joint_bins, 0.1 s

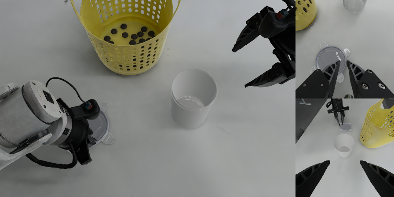R joints -22 -38 28 -74 19 9 88, 455 -194 186, -10 57 -82, 98 18 0, 82. L joints 41 -30 -19 -113 -42 59 -22, 365 135 41, 15 -30 -94, -89 -45 0, 18. Camera 98 11 809, 42 -1 -91, -2 -100 0

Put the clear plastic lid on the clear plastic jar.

128 128 128 128 128 128 128 255 129 127 128 129 128 127 128 56
